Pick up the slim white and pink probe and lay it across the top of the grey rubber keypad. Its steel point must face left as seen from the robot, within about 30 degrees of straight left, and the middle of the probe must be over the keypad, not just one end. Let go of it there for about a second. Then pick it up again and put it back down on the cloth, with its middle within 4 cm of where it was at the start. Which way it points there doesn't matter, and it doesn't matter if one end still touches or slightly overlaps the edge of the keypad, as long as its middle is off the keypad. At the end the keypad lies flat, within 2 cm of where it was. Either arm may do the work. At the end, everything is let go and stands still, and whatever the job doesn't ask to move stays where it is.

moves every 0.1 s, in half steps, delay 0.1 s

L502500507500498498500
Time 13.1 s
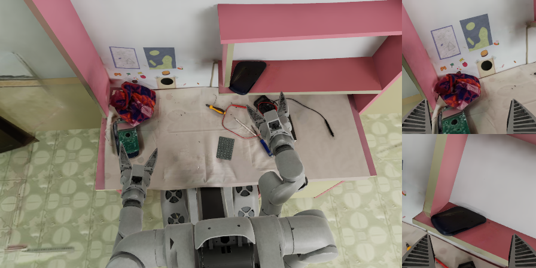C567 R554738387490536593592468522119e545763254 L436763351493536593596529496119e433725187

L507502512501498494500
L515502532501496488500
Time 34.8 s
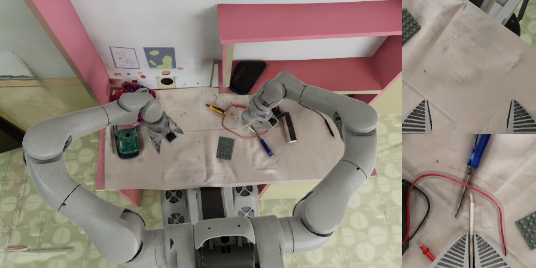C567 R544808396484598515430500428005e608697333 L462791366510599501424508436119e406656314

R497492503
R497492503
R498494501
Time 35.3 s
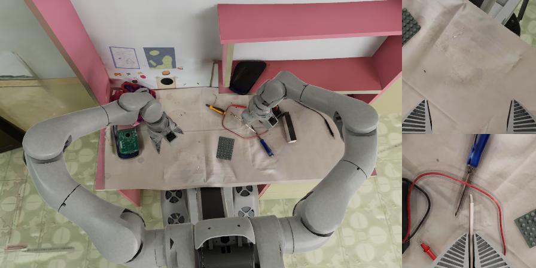C567 R544807397484598515430500428005e608696333 L462791366510599501424508436119e406656314

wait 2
R492500490500492500506
R486500480500484500500
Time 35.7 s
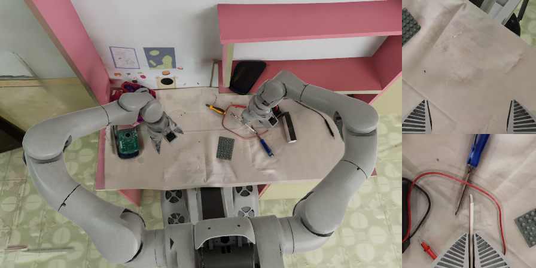C567 R544807396484597515431500428005e608696333 L462791366510599501424508436119e406656314

R491500486500488500500
R494502482500488500500
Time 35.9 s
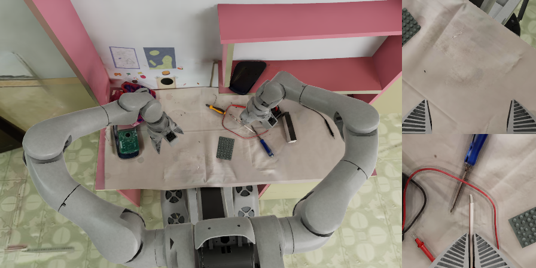C567 R541807395483597515435500424005e608696333 L462791366510599501424508436119e406656314

R491504477500484500500
R486504474498482500500
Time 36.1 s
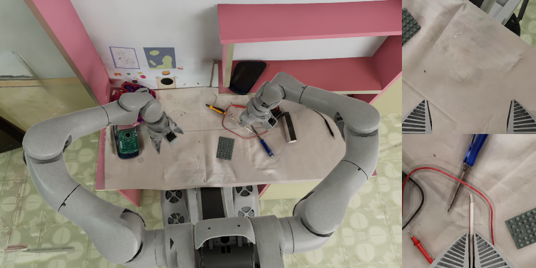C567 R541806393482597514438500421005e608696332 L462791366510599501424508436119e406656314

R485502478500482500500
R483502477500482500500
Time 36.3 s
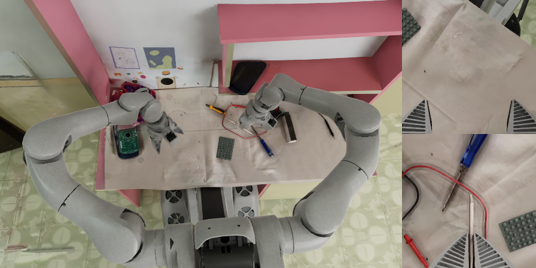C567 R539806391481597513443500418005e609695332 L462791366510599501424508436119e406656314

R481502475500482500500
R483502477500480500500
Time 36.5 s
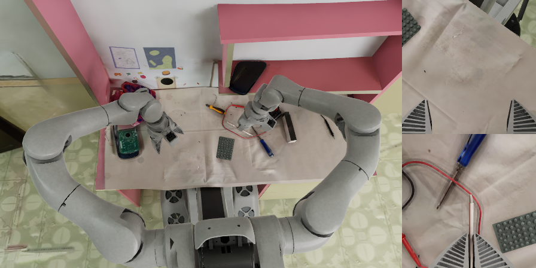C567 R537806389480597511449500414005e609695332 L462791366510599501424508436119e406656314

R481502477500480500500
R481502477500482500500
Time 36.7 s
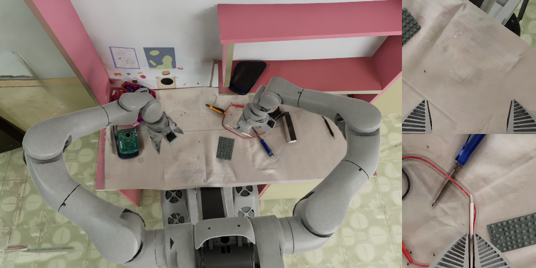C567 R536806386480597510454500411005e609694332 L462791366510599501424508436119e406656314

R481502475500482500500
R481502475500480500500
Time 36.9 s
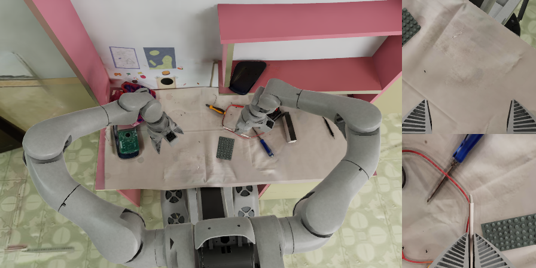C567 R534806384479597509460500408005e609693332 L462791366510599501424508436119e406656314

R481502475500480500500
R481500477500482500500
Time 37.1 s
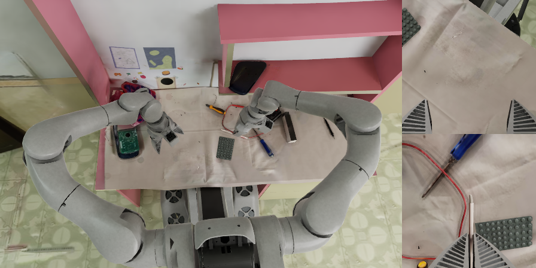C567 R532806382478597508466500406005e609693333 L462791366510599501424508436119e406656314

R481502475500480500500
R481502475500480500500
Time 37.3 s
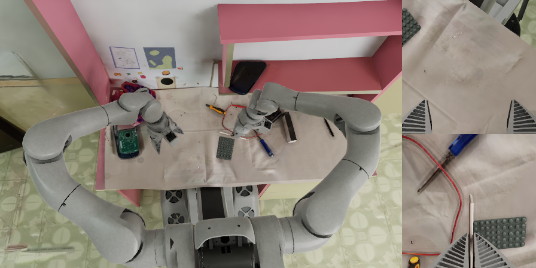C567 R530806380478597506472500404005e608692333 L462791366510599501424508436119e406656314

R481502475500482500500
R483504477500482500500
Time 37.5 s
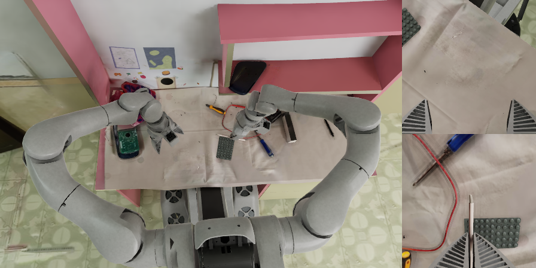C567 R529806377477597505478500402005e608691333 L462791366510599501424508436119e406656314

R483506475500482500500
R485506478500482500500
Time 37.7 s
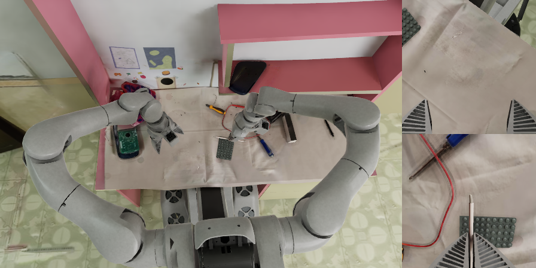C567 R527806375477597504484500401005e608691333 L462791366510599501424508436119e406656314

R486506480498484500500
R488506483499486498500
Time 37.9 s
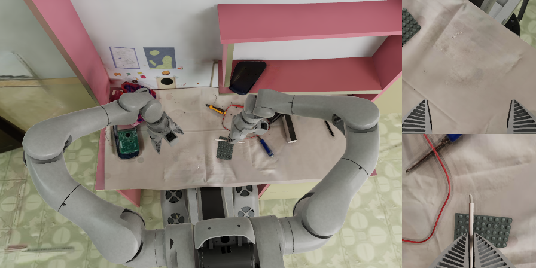C567 R525806373477597502490500401005e607690334 L462791366510599501424508436119e406656314

R493506488500492498500
R496510491
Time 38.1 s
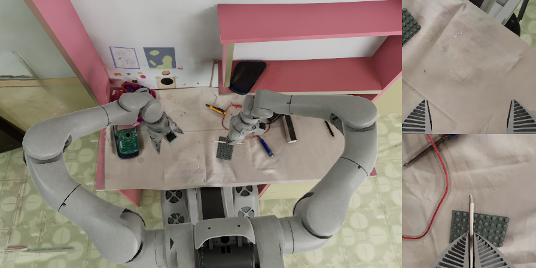C567 R524806372477597501493500400005e606690334 L462791366510599501424508436119e406656314

R498516493
R498520489
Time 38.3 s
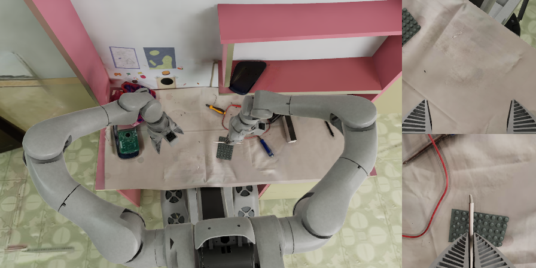C567 R524806372477597502494500400005e606690335 L462791366510599501424508436119e406656314

R496518489
R496516489
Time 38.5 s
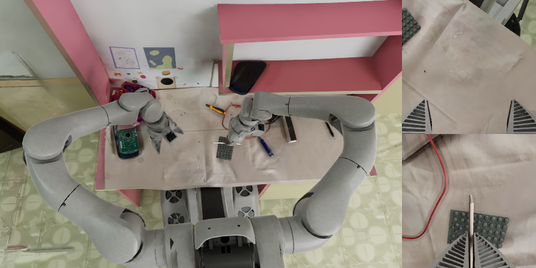C567 R524808371478597502494501400005e606691335 L462791366510599501424508436119e406656314

R496516489
R496514489
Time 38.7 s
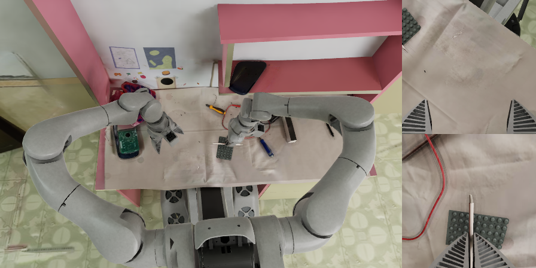C567 R523809371478597502494501400005e605692335 L462791366510599501424508436119e406656314

R496514491
R496512491
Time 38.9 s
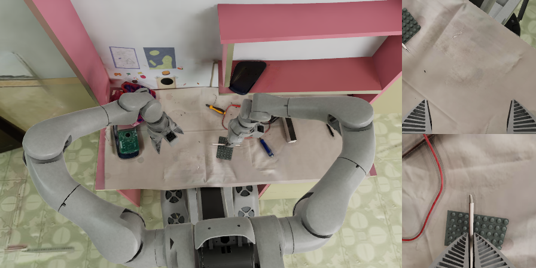C567 R523810371478597502494501400005e605692335 L462791366510599501424508436119e406656314

R496512491
R496510491
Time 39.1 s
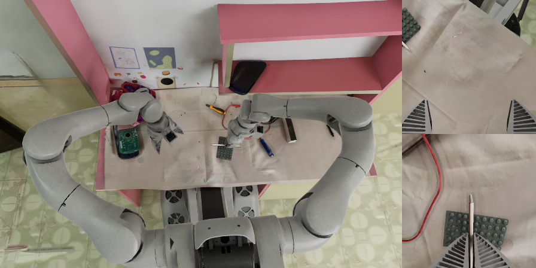C567 R523810370478597502494501400005e605693335 L462791366510599501424508436119e406656314

R496510493
R498510493
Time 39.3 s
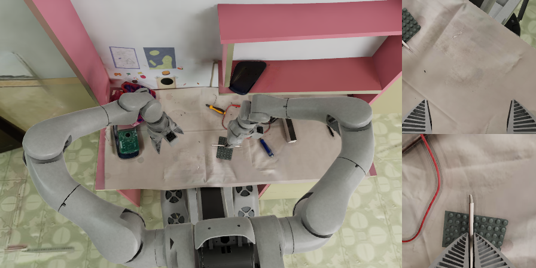C567 R523811370478597502494500400005e605693335 L462791366510599501424508436119e406656314

R498510493
R498510493
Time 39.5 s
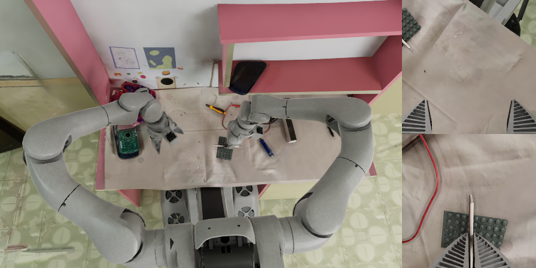C567 R523811370478597502494500400005e605693335 L462791366510599501424508436119e406656314

R496510493
R496510493
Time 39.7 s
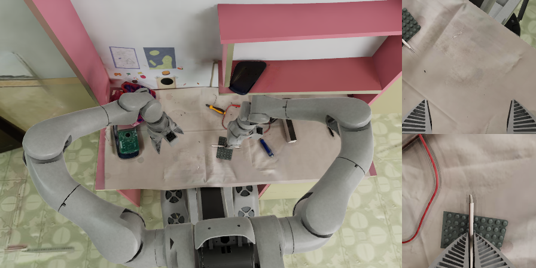C567 R522812369478597502494500400005e605693335 L462791366510599501424508436119e406656314

R498508493
R498508493
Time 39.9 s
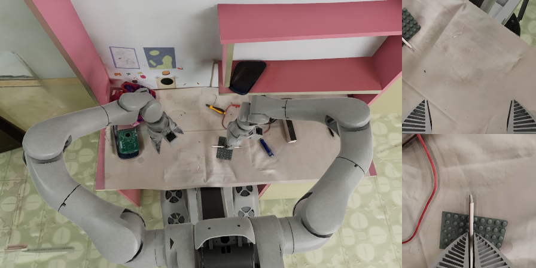C567 R522812369478597502494500400005e605694335 L462791366510599501424508436119e406656314

R496510493
R496510493
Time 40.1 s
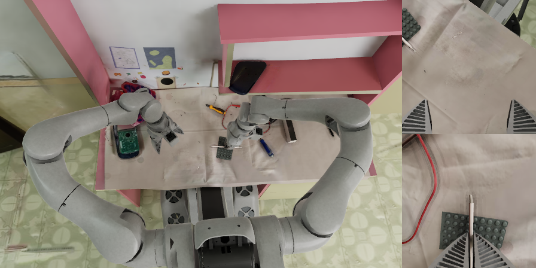C567 R522813369478597502494501400005e605694335 L462791366510599501424508436119e406656314

R498506493500500502532
R497504495500500502532
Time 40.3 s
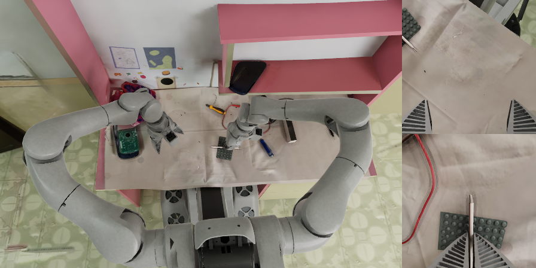C567 R522813369478597502494501400012e605694335 L462791366510599501424508436119e406656314

R499504496498500500518
R499506496
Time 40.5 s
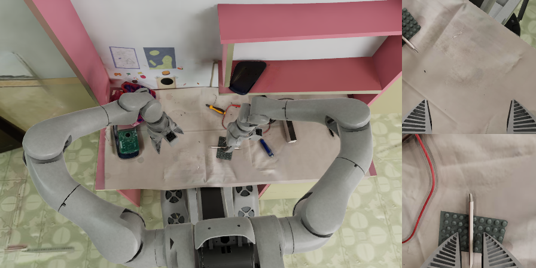C567 R522813369477597502494501400034e605694335 L462791366510599501424508436119e406656314

R499506494
R501504494
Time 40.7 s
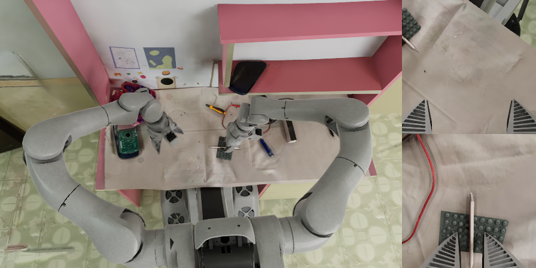C567 R522813369477597502494501400036e604694335 L462791366510599501424508436119e406656314

R501502496
hold
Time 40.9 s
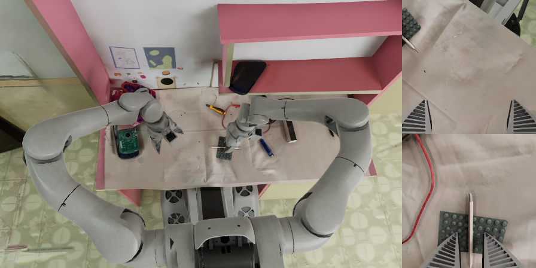C567 R522814369477597501494500400036e604694335 L462791366510599501424508436119e406656314

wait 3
R500502498
R500504500
hold
hold
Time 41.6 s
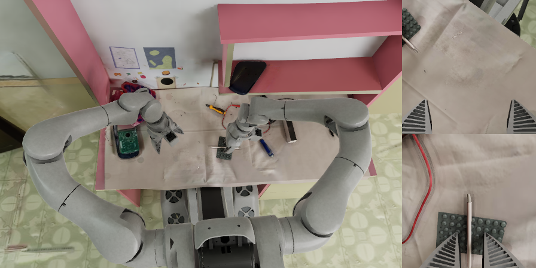C567 R522814368478597501494500400036e604695335 L462791366510599501424508436119e406656314

R500500500502498500464
R500500500502498500464
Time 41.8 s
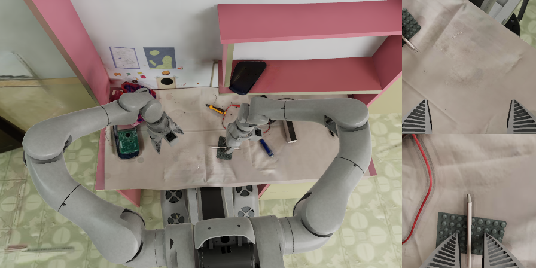C567 R522814368478597501494500400026e604695335 L462791366510599501424508436119e406656314

R501498502500500500483
R501496506502500500495
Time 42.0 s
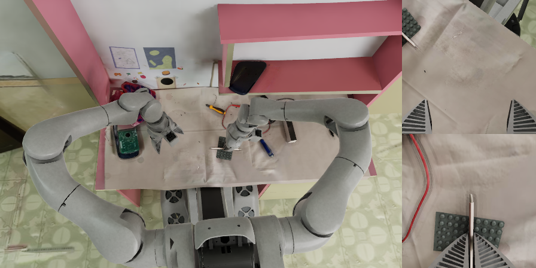C567 R522814367478597500495499400005e604695335 L462791366510599501424508436119e406656314

R500496508502500500495
R500496508502500500495
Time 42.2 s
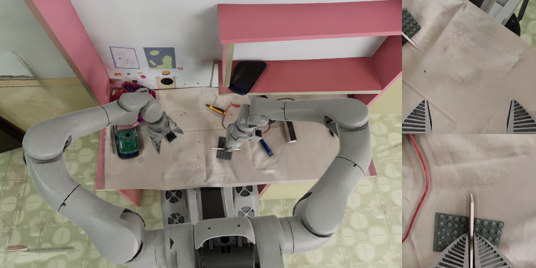C567 R522814367478597500495499400005e604695335 L462791366510599501424508436119e406656314

R500486508
R500476508
R501470506
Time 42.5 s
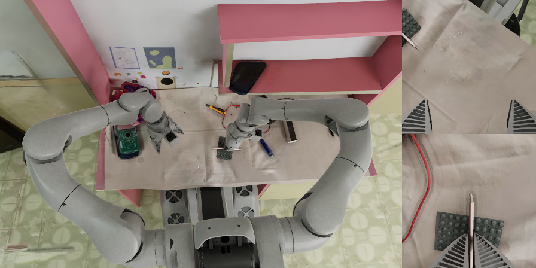C567 R522813367477597501495499400005e605694335 L462791366510599501424508436119e406656314

R499466506
R498462508
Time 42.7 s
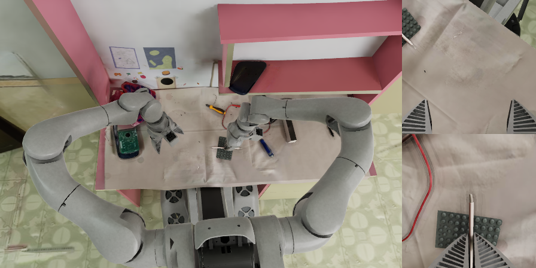C567 R522811367478597500495499400005e605693335 L462791366510599501424508436119e406656314

R498462508
R498474508
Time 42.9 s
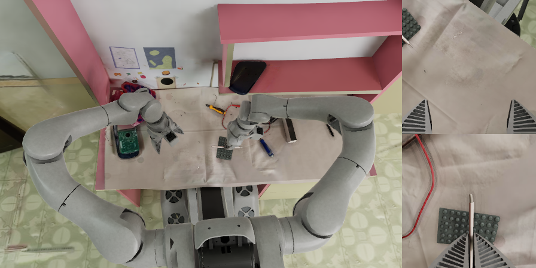C567 R522808367478597500495499400005e605691335 L462791366510599501424508436119e406656314

R498486508
R497492505
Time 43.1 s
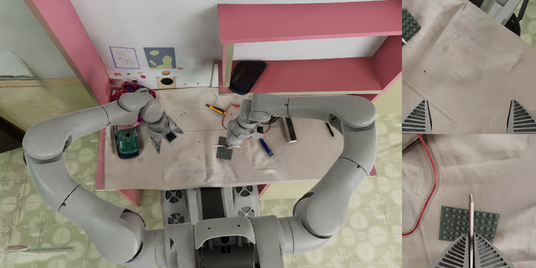C567 R522806368478597501495499400005e606690335 L462791366510599501424508436119e406656314

R497492505
R499496504
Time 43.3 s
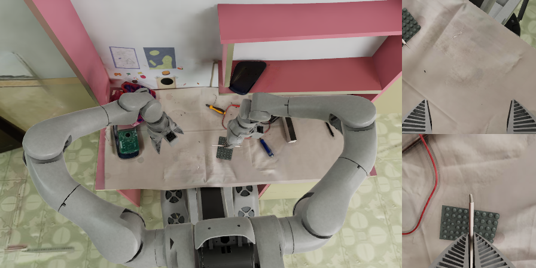C567 R522806368478597501495500400005e606690335 L462791366510599501424508436119e406656314

hold
hold
